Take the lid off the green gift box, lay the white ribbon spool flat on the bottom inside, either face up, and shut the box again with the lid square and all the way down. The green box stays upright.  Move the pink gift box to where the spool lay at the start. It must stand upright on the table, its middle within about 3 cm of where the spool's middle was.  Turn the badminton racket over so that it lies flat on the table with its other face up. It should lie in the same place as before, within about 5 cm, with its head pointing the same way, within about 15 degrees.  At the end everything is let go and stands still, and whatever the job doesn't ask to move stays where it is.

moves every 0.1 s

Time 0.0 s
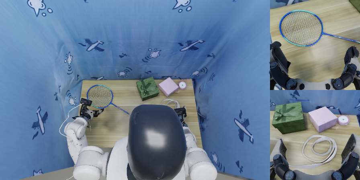C568 R568762326486526595599503514121e593737189 L425761327525560576596495472120e430745205

R493503500499498499460 L504498500500501497460
R486506500497496498460 L507496499500503494460
R472513500494492496460 L513492499500505488460
R461518500492489495460 L518488498500507484460
R452521500490487494463 L522486498500509480468
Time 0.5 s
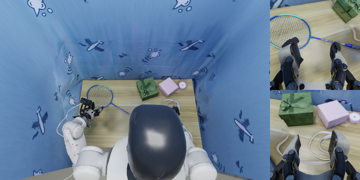C568 R559767326479535591597499523062e595739193 L431758326541554574591479465062e428745206

R448522501489486493478 L525485498500510478483
R446521501490485493492 L525485498500510477500
R446521501490486493500 L526484497500510477500
R446522501490486493500 L527485497499510477500
R445521502490485494500 L528485497499511477500
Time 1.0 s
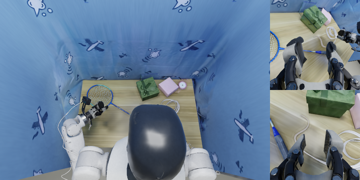C568 R530781325463558572586493550040e591751211 L447748324574525562563441449045e423745210

R447521502490486494500 L528485497500511477500e488499508
R447521503490486493500 L528485497500510476500e490499508
R446521502490485493500 L528486497499511476500
R447521502490486493500 L529485497500511476500
R447521502490486493500 L529484497500511477500
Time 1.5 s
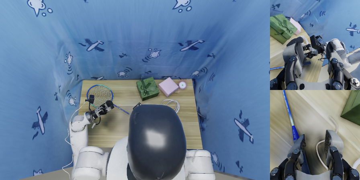C568 R504793325457576549570495571040e578758232 L461739323588488546521423439045e421746216

R446521501490486493500 L530484497499511476500
R450520501490487494500 L527486498500510479500
R454519501491488494500 L524488498500509481500e504505514
R467513502494491495500 L517491499500506486500e500502510
R477508501496494497500 L512495499500504491500
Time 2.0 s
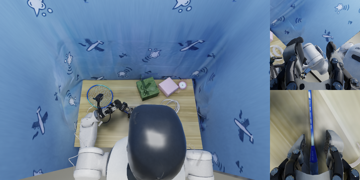C568 R483802325457586528555500584040e562758248 L473732321585459533487422438045e423749222

R490504500498497499500 L506497500500502496500
R496502499 L503499500
R500501500
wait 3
R499503500
R498506499
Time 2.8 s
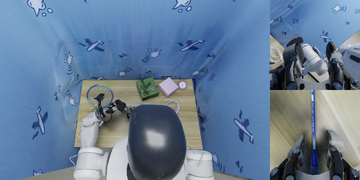C568 R481803325457586527553501585040e560757250 L474732321584457533484423439045e424749222

R498506499
R497506499499500499500
R497507499
R497506500
R498506500
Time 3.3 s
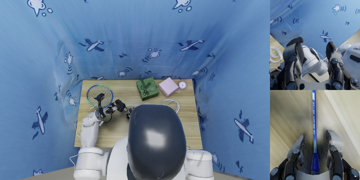C568 R480807325458587526553501585040e559757250 L474732321584457532484423439045e424749223

R497506499500501500500
R497506499
R498505499
R499505499
R499505499
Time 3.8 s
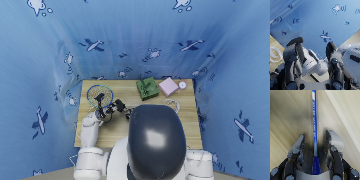C568 R479809325458587526554501584040e559757250 L474732321584457532484423439045e424749223

R499506499
R499506499
R500500500
R500500500500500500500
hold
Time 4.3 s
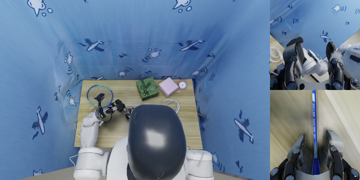C568 R479809325457586527554501584040e559757250 L474732321584457532484423439045e424749223

hold
hold
hold
R501501500500500500460
R500501500500500500460
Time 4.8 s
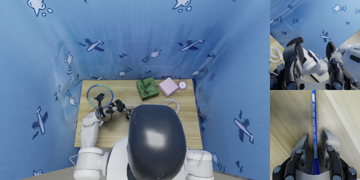C568 R479810325457586527554501584017e559757250 L474732321584457532484423439045e424749223

R500501500500500500474
R500500499500500500494
R500500499500500500494
R500500500500500500494
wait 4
R501494499499502502494
R503487498497503504494
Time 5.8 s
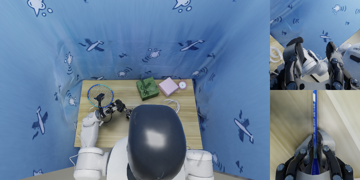C568 R479809324456586526555503583007e559757249 L474732321584457532484423439045e424749223

R505473498495506509494
R507462499493508513494
R510455497491509518494
R513453497489509522494
R515456496488508524494
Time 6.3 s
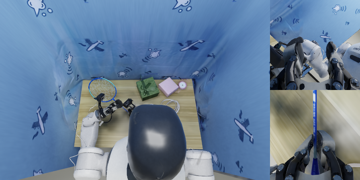C568 R483792321438577519560530574007e561758243 L474732321584457532484423439045e424749223

R516458496488507524494e517502490
R517461495488505525494e523502493
R519463496489503526494
R519465496490501527494
R518465495490500527494e522500494 Le495498501
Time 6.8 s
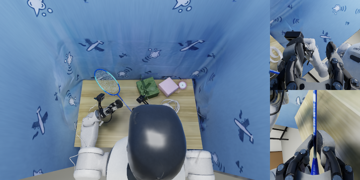C568 R489772317410543508539570560007e568759238 L474732321584457532484423439045e424749223

R519468495489499527494e527499497 Le495498501
R520471495490498527494
R518470495491497528494 L506505500
R517471494492495528494e516498503 L511509500500500498500
R515473495493495526494e520497507 L524516502499501497500
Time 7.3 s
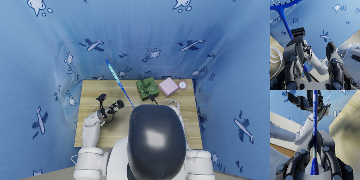C568 R498753313401488498488589544007e577759238 L477734321584456532483423438045e426750223

R514479495494494521494 L533522504499501497500
R509484496496495515494 L537513508499501496500
R505489499498498511494 L537503513499501497500
R502493500499499506494e518496506 L528493514
R501497501e525495507 L520490512e520504510
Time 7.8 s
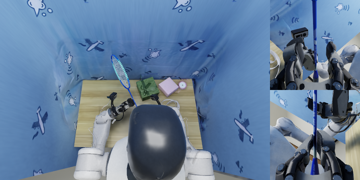C568 R502747312406466494467587537007e581758240 L494738326583454531479423440045e437753229

L513490510e517503507
L510489509
R499498500e511497504 L504494505
R499498500e511497504 L501497502
hold
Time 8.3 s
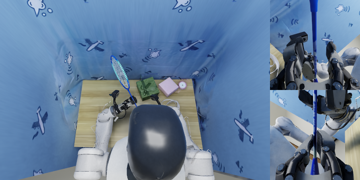C568 R502747312406467493467587537007e587757242 L497735329583453531479423439045e441754231

hold
hold
hold
hold
hold
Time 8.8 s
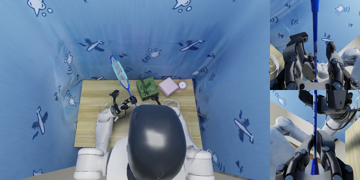C568 R502747312406467493467587537007e587756242 L497735329583453531479423439045e441754231

hold
hold
hold
L500500500500500500460
L500500500500500500460
L500500500500500500468
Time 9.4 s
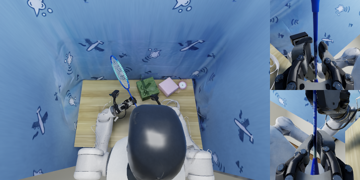C568 R502747312406467493467587537007e587756242 L497735329583453531479423439010e441754231

L500500500500500500489
L500500500500500500494
L500500500500500500494
L500500500500500500494
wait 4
R501500501500500500534
R502500501500500500534
R508503502500500500526e517494505
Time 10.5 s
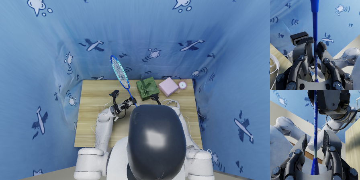C568 R502746312406466493466586538036e588756242 L497735329583453531479423439007e441754230

R515505503500501499507e523492507
R526512507501504495500 L497503501498497502494
R534513510501507494500 L495507501495495504494
R530512512501515490500 L488513502490490507494
R522511511502521486500e527488466 L484518502487487510494
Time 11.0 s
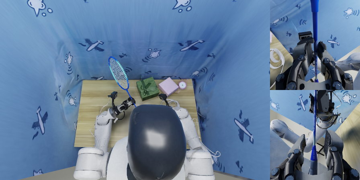C568 R515751318403478509484588544039e599752238 L494739330583465544492416447007e442753224

R517509506502522484500e523488460 L480521501484484513494
R516510505502522483500 L479523502482483514494e516490461
R516508505502522484500 L478526501482484514494e516489466
R517508506502523484500 L478528502481484513494
R516508506502523485500 L479531502481485512494
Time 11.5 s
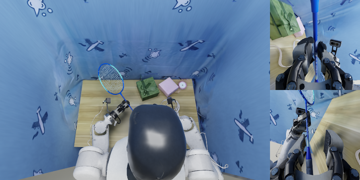C568 R524756323413505548530584546039e605747219 L484754332570505571526405481007e448749208

R516508506502522485500 L480531501481487512494
R515508506502523485500 L480533501481488512494
R515507507502523485500 L480533502481488511494
R514506506501522485500 L482536502481489510494
R514506506501522485500 L482536502481491510494
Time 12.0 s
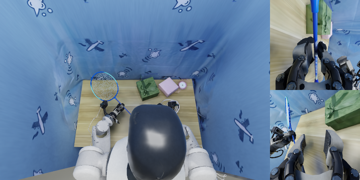C568 R534761328445524580570566528039e599745205 L473774332548546575545414524007e450748206

R512506505502521487500 L482537503481492509494
R510507504502520488500 L482539504481492508494
R505505503501514491500 L482543503481492507494
R501503501500508495500 L482544504481493506494
R501501501500504498500 L485539503484495505494
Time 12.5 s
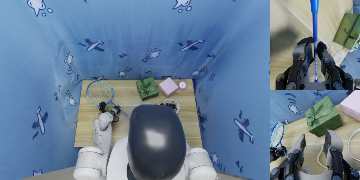C568 R539763330473529592585552509039e591747202 L462796332530575559549435558007e448751216

L487533504487496504494
L492526502491497503494
L495520502495499502494e509502510
L499511501e510501505
L501503501
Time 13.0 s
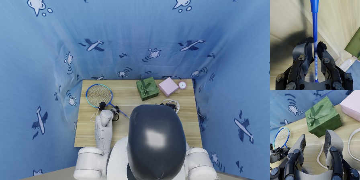C568 R539763330473529592585552508039e591747202 L459806333526583550550444567007e449753222

hold
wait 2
L501504498
L502509497
L501511497
L501510497
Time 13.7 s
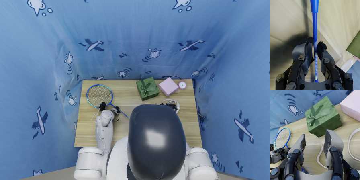C568 R539763330474529592585552508039e591747202 L460808333526582551550444566007e450753222

L500506498
L500503498
hold
hold
hold
R505502504499501498540 L501499501500501500540
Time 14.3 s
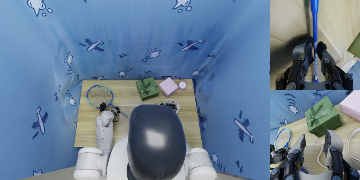C568 R539763330474529592585552508039e591747202 L460809332526582550549444566007e450753222

R509504508499503496540 L503498503500501500540
R519508518497505491540 L503491503500500500540
R526512524495507487523 L500487498499500500540
R531511531496509484511 L503480498500503501540
R533513533495510483500 L507472502502506503540e500501503
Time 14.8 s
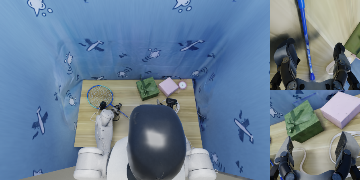C568 R551769341494540591594532492094e591752214 L461803333527583550552444565084e448753223

R534514535495510483500 L516475508506515505527e495501508
R535513535495509483500 L524479513509522507513
R536514535493510486500e489509540 L526484513510526510500
R537513536492511488500e482509540 L528484514511528510500
R538514536491513493500 L529484515511529510500
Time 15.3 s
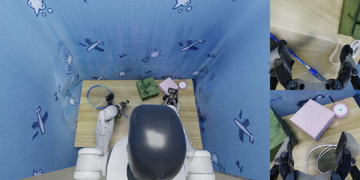C568 R569778357522550584596505472094e587756234 L474793339536579550580446527103e440754231

R541513537490514496500 L528484515510529511500
R541511536488515501500 L528484515511529511500
R539509534488516506500e475496550 L528484515511529511500
R537507532489516511500e471493549 L528485515510529511500
R533510528488516515500 L528485516511529511500
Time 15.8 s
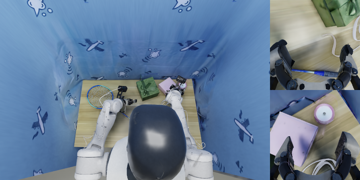C568 R588785373536570562585503447094e578754259 L489784347546578542588463472103e432752248

R534508527488516516500 L527487518510529511500
R533506527488517517500 L528489518508529511500e492483550
R529512525490514514500e491470550 L527492522508529512500e497478555
R524517522493510510500e490470542 L526495523507529513500
R513524514495506507500 L526498524505528514500
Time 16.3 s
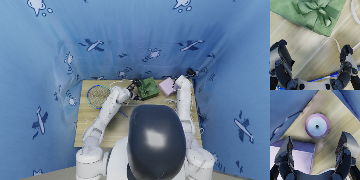C568 R601793384530586540569509429094e575742281 L503781356549583527565486426103e432743272

R509525510497503504500 L527498526505528513500
R505523507 L523501524504524512500
R503520504 L519502522503520511500e523465540
R502510502 L513503516501514508500e517471529
R500503500 L507501513501509506500
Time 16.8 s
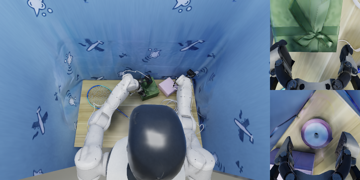C568 R604802387529588538568509427094e574737287 L514781366542590514535498406103e442729291

L503501507501504504500
L501500503
hold
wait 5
R499502500 L500502499
R499504499 L502504498
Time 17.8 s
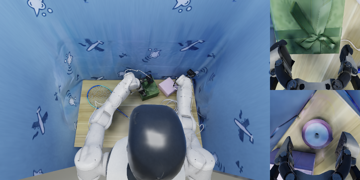C568 R603802387529588538568509427094e574737287 L514782367540591514533500406103e444727293

R498506497500500501500 L503505497
R498506497 L503504497500499500500
R500506499 L501505498
R500506501 L501505498e497497502
R501507500 L501505499e497496503
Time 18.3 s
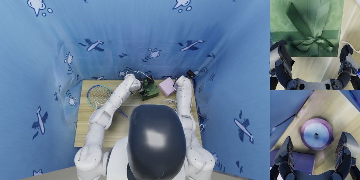C568 R603804387528588538568510427094e574737287 L516784366540591515534500406103e444727293

R500504500 L498503501
R501505500 L499503500
R501506501 L500504500
R501507500 L499506500
R500504500 L499505499
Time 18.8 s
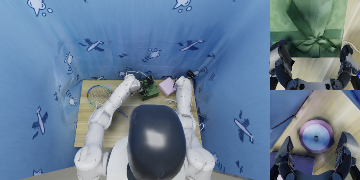C568 R604807387528588538568510427094e574736288 L515786366539591515535501406103e444727293

R500504500 L500504499
R501506501 L501503499
R501507501 L501504499
R500504500 L501503499
L500504499
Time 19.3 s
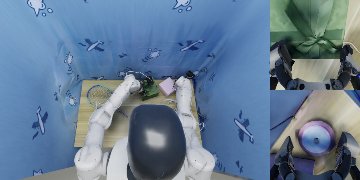C568 R604809388528588538568510427094e574734289 L515787366539591515535501406103e444727293

L500505499
L501506498
L500507498
R500500500 L500500500
L500500500500500500500
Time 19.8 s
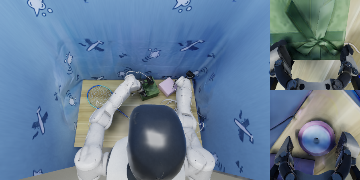C568 R604809388528588538568510427094e574734289 L516787367539591515534501406104e444727293

hold
hold
hold
hold
R500500500500500500460 L500501499500500500460
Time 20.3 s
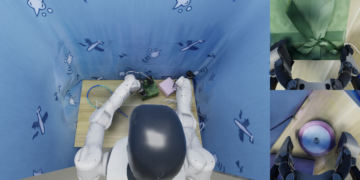C568 R604809388528588538568510427094e574734289 L516787367540590516534501406104e444727293

R500500500500500500460 L500501499500500500460
R500500500500500500460 L499502499500500500460
R500500500500500500460 L498503499499500500460
R500500500500500500460 L498503499499500501460
R500500500500500500460 L498503500500500501460
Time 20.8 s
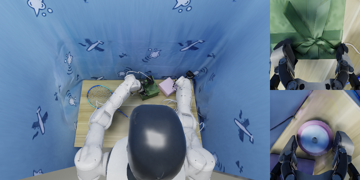C568 R604809388528588538568510427076e574734289 L516786367540590516534501406088e444727293

L498503500
L498503499
L498503499
L498503499
L498503499
L498503499
L498503499
L498503499
R498492502501500500490 L498498499
R496484503502500501490 L498493499
R492468507504500501490 L499488500
R490458509505500501490 L501483502
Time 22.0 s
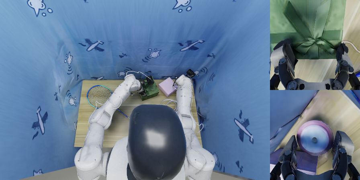C568 R601800389526588540567513427076e573737287 L515785366539591515534501406088e443727293

R482453510506496501490 L502479503
R477455508506494502490 L502477503
R464470501505487502490 L494476502
R455483497505481503490 L486475502
R448493492503479503490 L465483502e465494499
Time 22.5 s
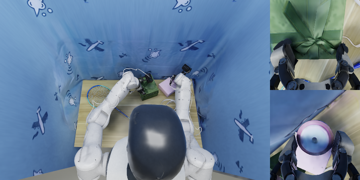C568 R585785390512585552580523445076e572742281 L511775366540591515534501406088e438725293

R449494491502479502490 L449491501e454495494
R447494492501478500490 L433498502501500500490
R447496492500478499490 L433498499
R446496493500478498490 L435497499
R447496493500478497490 L440496499e457486486
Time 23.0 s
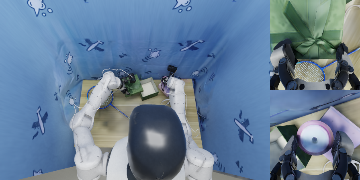C568 R558782386492585553595522480076e568745277 L479774365541590515534500406088e417723287

R446497493499479496490 L457497500e467484491
R446497493499479495490 L469498501
R446497494499478495490 L489497500
R447498493499478495490 L498497501
R451497494499480495490 L503497501e495491503
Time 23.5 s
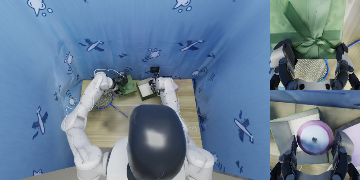C568 R532781383480587546598514517076e564743280 L469774365540590515534501406088e408719284

R454497494499481495490 L503497501e494489503
R466498496499486497490 L499497501
R477499497499491498490 L500497501
R490499499500496499490 L501498500
R496499500
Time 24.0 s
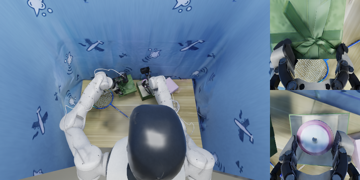C568 R519781381476588541594510534076e560740283 L469774365540590515534501406088e407717285

hold
hold
hold
hold
hold
R499508501
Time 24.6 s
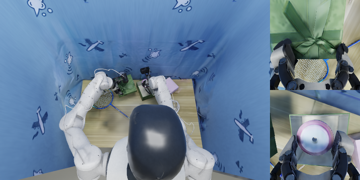C568 R519781381476588541593510534076e560740283 L469773365540590515534501406088e406717285

R498516501
R499531499
R499540499
R500544497
R500544497
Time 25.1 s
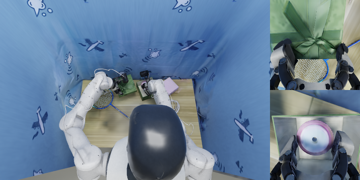C568 R519797382475587542593510534076e559741282 L469773365540590516534501406088e406717285

R500535497
R500527497
R499516499
R499511499
R499504500
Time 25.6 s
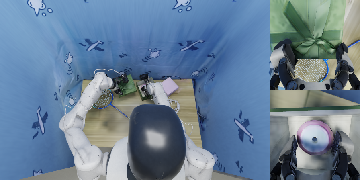C568 R519807382476588541593510534076e558741282 L469773365540590516534501406088e406717285

hold
hold
hold
R500499500500500499514
R500499500499500499511
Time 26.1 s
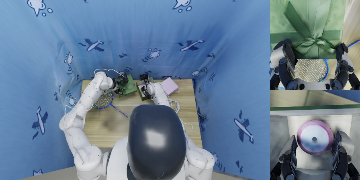C568 R519807381476588541593510534081e558741282 L469773365540590516534501406088e406717285

R500491500500500500509
R500484500
R501468501
R502455501
R502446503
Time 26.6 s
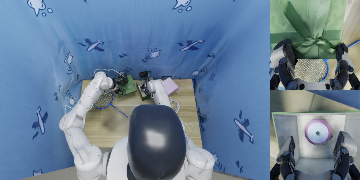C568 R518793381476589540593510535086e559741282 L469773365540590516534501406088e406717285

R503446503
R514463500501502502500
R524480497501502503500
R543502491500503503500
R554511487500503505500e537516481
